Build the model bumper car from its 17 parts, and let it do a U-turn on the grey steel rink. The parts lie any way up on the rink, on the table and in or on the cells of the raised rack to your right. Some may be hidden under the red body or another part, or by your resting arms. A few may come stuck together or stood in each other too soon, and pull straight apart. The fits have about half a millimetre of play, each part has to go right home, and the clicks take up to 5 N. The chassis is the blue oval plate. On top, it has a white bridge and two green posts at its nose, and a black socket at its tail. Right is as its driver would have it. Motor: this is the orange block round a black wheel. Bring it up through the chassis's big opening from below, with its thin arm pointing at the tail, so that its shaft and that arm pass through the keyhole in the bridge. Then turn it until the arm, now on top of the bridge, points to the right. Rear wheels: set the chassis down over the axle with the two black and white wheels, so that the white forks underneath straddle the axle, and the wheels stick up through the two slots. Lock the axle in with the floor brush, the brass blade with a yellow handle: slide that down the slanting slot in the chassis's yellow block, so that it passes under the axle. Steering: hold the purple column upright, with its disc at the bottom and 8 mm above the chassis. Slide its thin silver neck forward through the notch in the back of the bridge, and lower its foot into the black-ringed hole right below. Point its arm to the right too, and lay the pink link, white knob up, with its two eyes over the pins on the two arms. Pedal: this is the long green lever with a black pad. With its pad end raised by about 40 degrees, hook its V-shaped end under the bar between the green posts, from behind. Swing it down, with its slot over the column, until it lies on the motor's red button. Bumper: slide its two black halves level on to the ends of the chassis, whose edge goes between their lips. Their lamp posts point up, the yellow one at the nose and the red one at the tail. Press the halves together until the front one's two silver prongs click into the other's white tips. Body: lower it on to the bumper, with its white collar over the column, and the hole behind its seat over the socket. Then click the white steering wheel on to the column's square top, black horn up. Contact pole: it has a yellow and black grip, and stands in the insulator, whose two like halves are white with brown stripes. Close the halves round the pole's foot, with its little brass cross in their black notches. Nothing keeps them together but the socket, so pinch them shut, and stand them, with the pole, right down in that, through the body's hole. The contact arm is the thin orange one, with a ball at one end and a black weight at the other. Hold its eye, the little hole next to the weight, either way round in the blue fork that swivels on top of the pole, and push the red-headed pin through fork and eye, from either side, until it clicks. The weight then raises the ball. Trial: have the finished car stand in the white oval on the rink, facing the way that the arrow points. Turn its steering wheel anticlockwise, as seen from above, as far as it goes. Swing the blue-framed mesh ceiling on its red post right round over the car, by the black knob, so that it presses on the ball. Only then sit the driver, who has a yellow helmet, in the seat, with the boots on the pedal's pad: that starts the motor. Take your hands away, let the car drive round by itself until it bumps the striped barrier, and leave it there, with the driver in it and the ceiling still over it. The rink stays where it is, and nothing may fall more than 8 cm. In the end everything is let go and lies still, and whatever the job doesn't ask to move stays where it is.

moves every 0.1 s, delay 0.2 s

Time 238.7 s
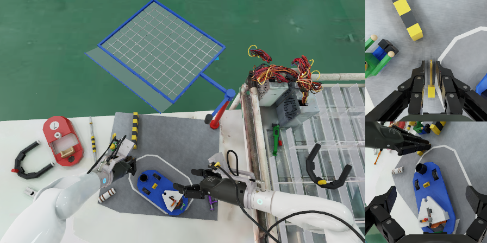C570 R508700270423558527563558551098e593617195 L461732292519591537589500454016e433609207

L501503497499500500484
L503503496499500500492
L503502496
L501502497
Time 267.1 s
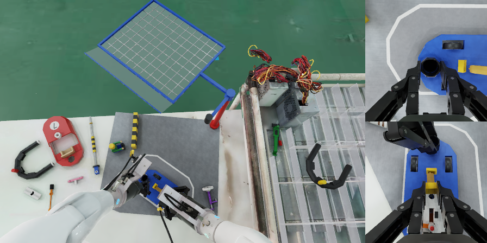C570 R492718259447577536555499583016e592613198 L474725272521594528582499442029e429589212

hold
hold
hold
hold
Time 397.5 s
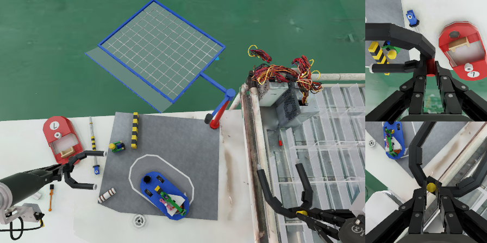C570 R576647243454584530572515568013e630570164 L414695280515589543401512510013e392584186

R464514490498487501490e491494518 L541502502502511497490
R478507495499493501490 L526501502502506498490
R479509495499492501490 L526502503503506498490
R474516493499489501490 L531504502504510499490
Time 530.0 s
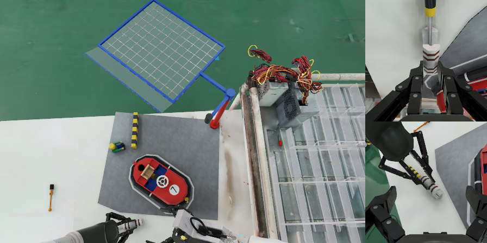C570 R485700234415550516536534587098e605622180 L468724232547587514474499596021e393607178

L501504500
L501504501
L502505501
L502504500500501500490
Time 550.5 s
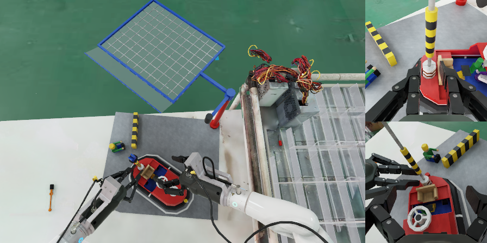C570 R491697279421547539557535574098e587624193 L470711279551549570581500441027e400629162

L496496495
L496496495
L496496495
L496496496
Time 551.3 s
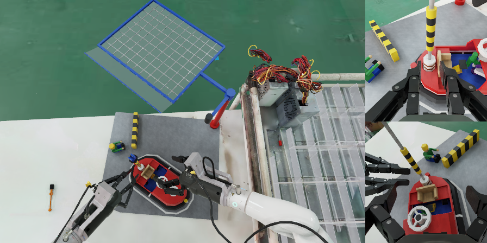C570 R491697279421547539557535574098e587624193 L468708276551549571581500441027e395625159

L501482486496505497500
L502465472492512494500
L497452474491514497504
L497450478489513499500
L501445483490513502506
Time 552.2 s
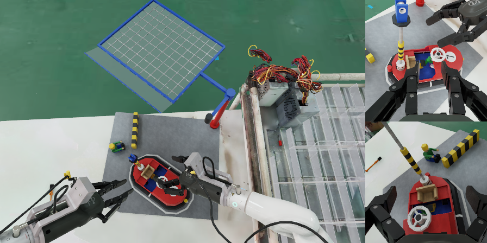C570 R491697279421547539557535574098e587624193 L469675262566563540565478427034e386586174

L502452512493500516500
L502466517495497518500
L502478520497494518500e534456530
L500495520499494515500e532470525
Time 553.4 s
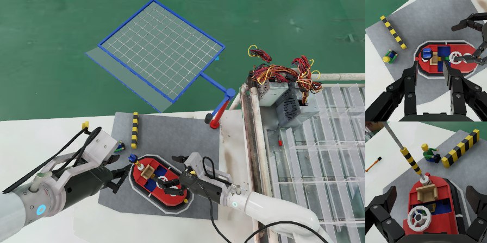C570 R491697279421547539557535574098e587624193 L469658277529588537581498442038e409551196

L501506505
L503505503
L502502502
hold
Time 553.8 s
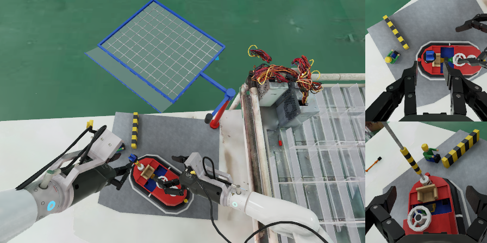C570 R491697279421547539557535574098e587624193 L469660278527588538582499443038e411551198

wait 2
L503507504500498501495
L506514507499496501495
L507517507500498501495
L505516507500500500495
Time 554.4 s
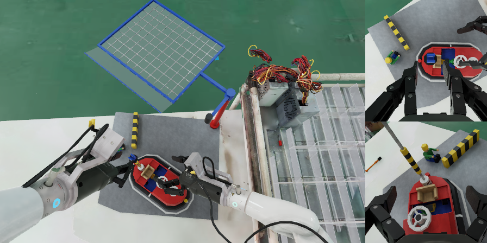C570 R491697279421547539557535574098e587624193 L470663280526589538584499445035e412552199

L503511504500500500495
L503506502
L503503502
L502505500
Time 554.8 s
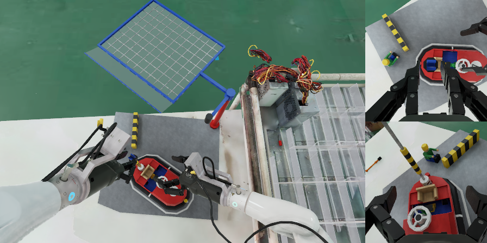C570 R491697279421547539557535574098e587624193 L472667282525589539584500446030e415554202

L501503500500501500495
L501501500500501500495
L501500500500500500495
L501501500499499500495
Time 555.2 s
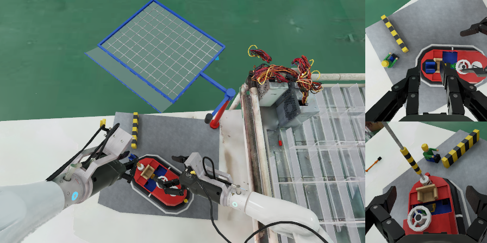C570 R491697279421547539557535574098e587624193 L472668282525589539584500445026e416555202

L501501499500500500495
L501500499500500500495
L500500499500500500495
L499499500500500500495
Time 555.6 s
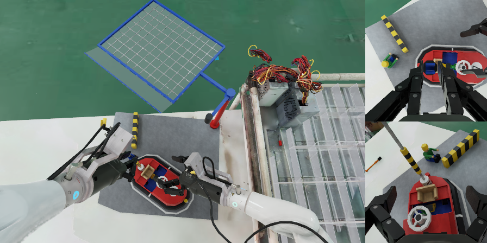C570 R491697279421547539557535574098e587624193 L473669282525589539584500446020e416555203

L499500500500500500495
L499500500500500500495
L500500500500500500495
L500500500500499500495
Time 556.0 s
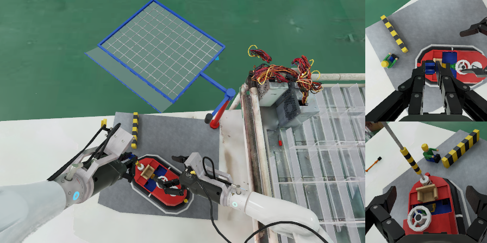C570 R491697279421547539557535574098e587624193 L472668282525589539584500445014e416555203

L500500500500499500495
L500500500500501500495
L500500500500507500508
L500500500500512500500
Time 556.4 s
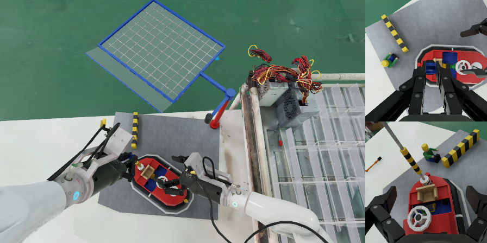C570 R491697279421547539557535574098e587624193 L472668282525589539584500445014e416556203

L499500500499513499500
L499500499499513499500
L499500499499513498500
L500500499499514499500
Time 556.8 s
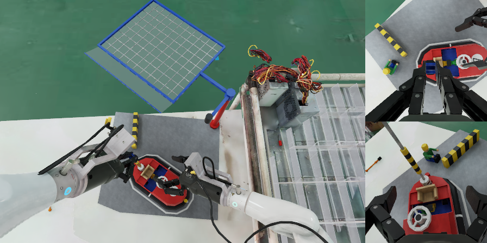C570 R491697279421547539557535574098e587624193 L472668282532589533570501429014e414561204

L500500499498513499500
L503500498499514499500
L503501498499507499516
L503501499499501499516
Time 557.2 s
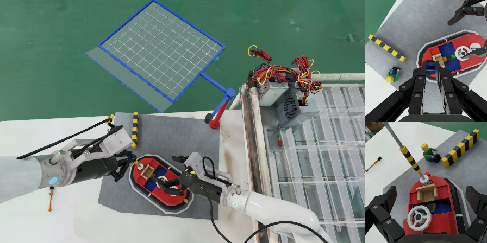C570 R491697279421547539557535574098e587624193 L471668282539589525553501415014e416566206

L503500499499500499512
L502499499
L503499499
L503500499
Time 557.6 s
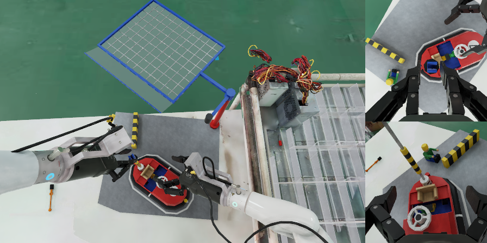C570 R491697279421547539557535574098e587624193 L472668282539589524552500415029e418568207

L502500499
L499493498
L497487496
L493477494
L490473492
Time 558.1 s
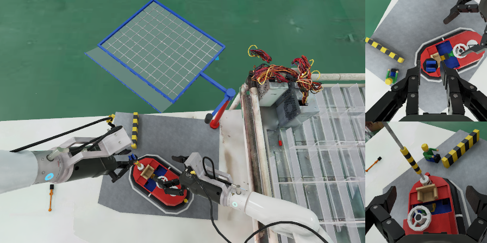C570 R491697279421547539557535574098e587624193 L471666282539589524552500415029e418566207

L493482495
L499494498
L502500497
L502500498
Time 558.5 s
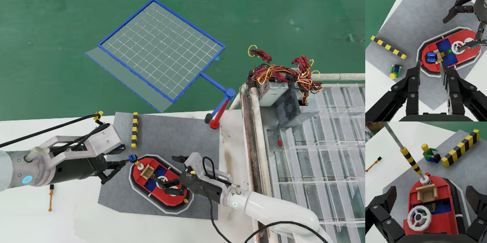C570 R491697279421547539557535574098e587624193 L468660280539589524552500415029e415563205

hold
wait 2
R502485502496501502500 L489508497499496500500
R504470503493502505500 L477516494498491501500
R505461506494502506500 L467523492497489502500
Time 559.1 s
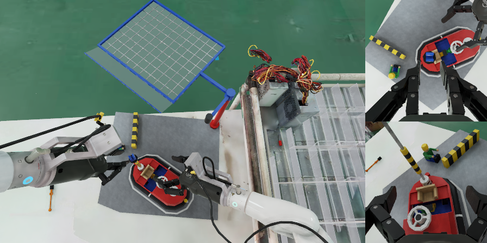C570 R491696279420547538557539572098e588622193 L468660279540589524554499416029e414563204

R503478502496501504500 L479514495499494501500
R503477501496500503500 L480514495499494501500
R503470501493501505500 L476517494498491501500
R504460506493502506500 L468523492497490502500
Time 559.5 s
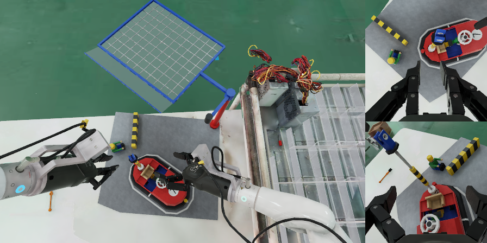C570 R493685280418545536556548567098e592617195 L459667277535590526564497423029e408564200

R503477502495501503500 L480514495499494501500
R503477502495501503500 L481514495499493501500
R503471501493501505500 L476518495498491501500
R504461504493502506500 L468523492498490501500
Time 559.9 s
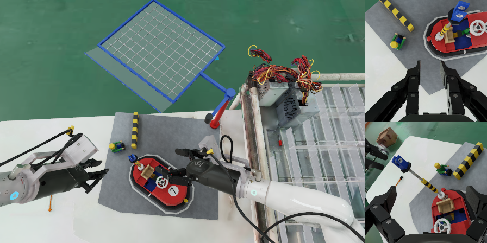C570 R494673282416542534554558561098e594611197 L450673275531591528573496432029e403566197

R502477502495501504500 L480514495499494501500
R502477502495500503500 L480514495499493501500
R502470502492501505500 L477517495499491500500
R501458504493501506500 L468523491498489501500
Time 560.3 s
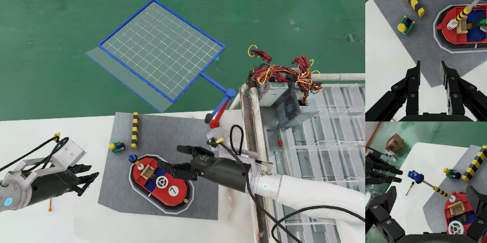C570 R497662283414540532552567554098e595606199 L441680273527592529580495441029e400568194

R501476501496501503500 L480514494499493501500
R499492499 L482513495500494501500
L476517494499491501500
R501502501 L467523490498489501500
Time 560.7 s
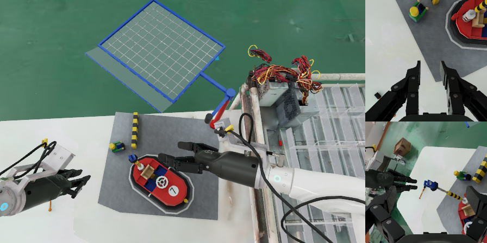C570 R497651284413537531549572549098e595601201 L432686271523592531587495451029e396570191

L481514495499494501500e493509493
L481514495500494501505
R498501498 L477517494500491500505
R499501498 L468523490499489501500
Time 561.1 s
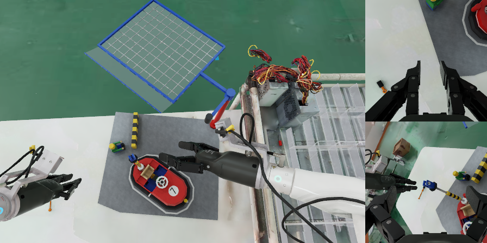C570 R497651284413538532549572549098e595601201 L423693269518593532592495462031e394573188

L481514494499493501500
L482512495500494500500
L476517495500491500500
L468523490499488501500
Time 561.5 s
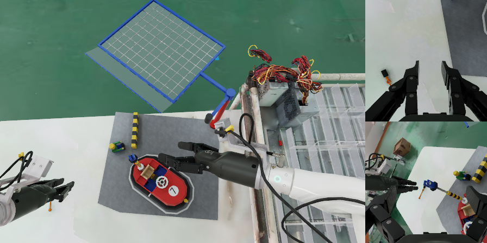C570 R497651284413538532549572549098e595601201 L414700267514593533596495473033e392576186

L481513495500494501500
L481512496501494500500
L475517496501490500500
L468523491500488501500
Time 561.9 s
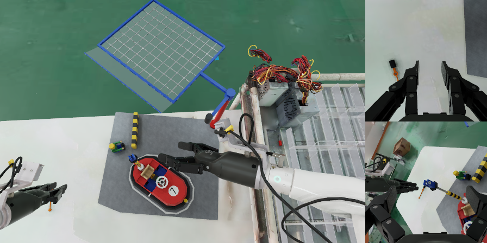C570 R497651284413538532549572549098e595601201 L405706264510593535599495485033e390579184

L480514494500494501500
L481512495500494500500
L480513496501492500500
L478515494500492500500
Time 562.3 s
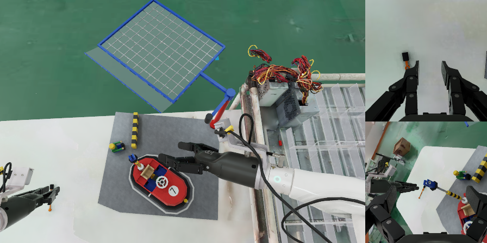C570 R497652284413538532549572549098e595601201 L395713262505593536600495498033e389582182

L482512495500495500500
L487509497501495500500
L494505498501497500500
L495506499
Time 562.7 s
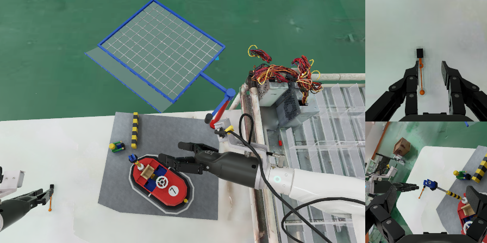C570 R497652284413538532549572549098e595601201 L388718260502593537600495507033e389585181

L496508501500499500500
L496508501
L499506503500499500500
L498506502
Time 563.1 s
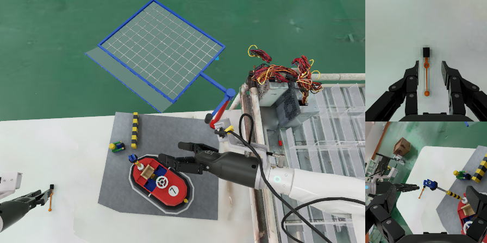C570 R497652284413538532549572549098e595601201 L386721260501593537600495509034e389587181

L499507502500499500500
L498506502
L500503502
hold
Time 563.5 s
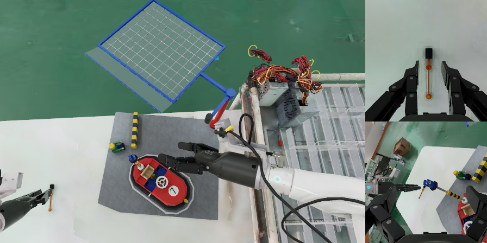C570 R497652284413538532549572549098e595601201 L385723260500593537599496510034e390589182

hold
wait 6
L500509505499499500492
L500518509499499500492
L502520509499500500494
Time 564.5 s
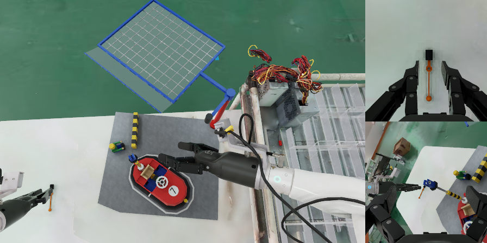C570 R497652284413538532549572549098e595601201 L385724261500593536599496511032e391592183

L501519507
L501512505
L501507502
L499504502
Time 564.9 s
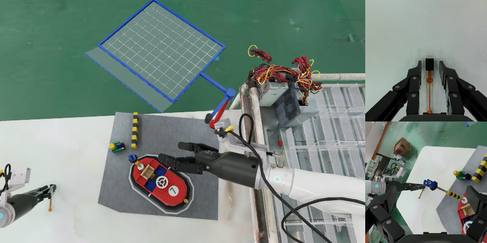C570 R497652284413538532549572549098e595601201 L385732264500594535599496510026e396598187

L499503502
L500503500500500500474
L500500500500500500474
L500500500500500500484
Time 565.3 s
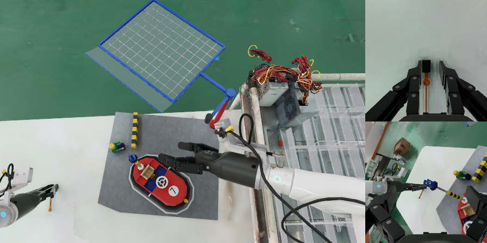C570 R497652284413538532549572549098e595601201 L385732265500593536599496510016e397600187

L499500499500501501488
L496500500500500501489
L498500499500501500488
L498500499
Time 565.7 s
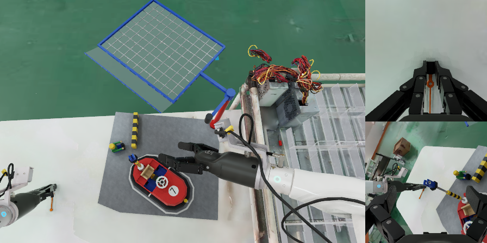C570 R497652284413538532549572549098e595601201 L386732265500593536599496510012e397600187

hold
L497495498
L496490498499499500490
L495479500
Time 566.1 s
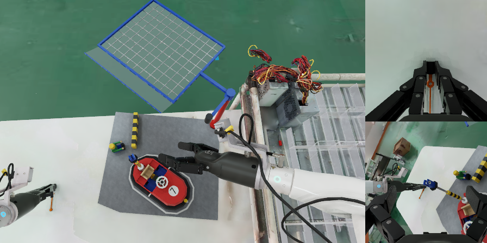C570 R497652284413538532549572549098e595601201 L386732265501593536599495510012e396599187

L496472501
L495481501
L495493500
L498499498
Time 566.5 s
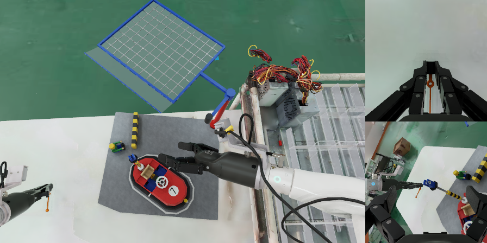C570 R497652284413538532549572549098e595601201 L385724265501593536599495511012e394594186

L497499499
L497499500
L497499500
L497499501
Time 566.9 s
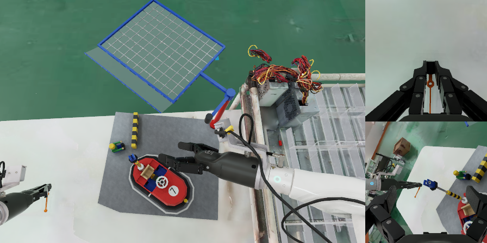C570 R497652284413538532549572549098e595601201 L385724265501594535599496510012e394593186

L497499501
L498499500
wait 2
L496499501
L496499501
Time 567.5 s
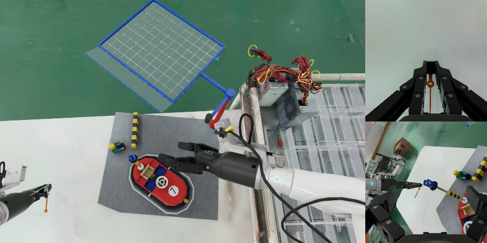C570 R497652284413538532549572549098e595601201 L385724264501594535599495510012e394593186

L498499501
hold
hold
hold
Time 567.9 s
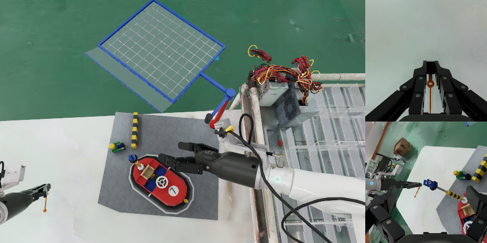C570 R497652284413538532549572549098e597600200 L385724265501594535599496510012e394593186

hold
R515501502499503495500
R530502504497507489500
R530498509499507490500
R529500509501505492492
R533507506499505491491
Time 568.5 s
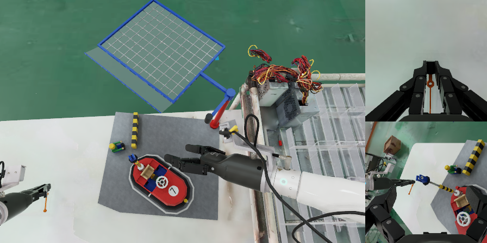C570 R505652285419547535559569543098e603595197 L385724265500594535599496510013e394593186

R538506508499507490493
R537506508500506491489
R537508507500505491491
R538509507499506492493
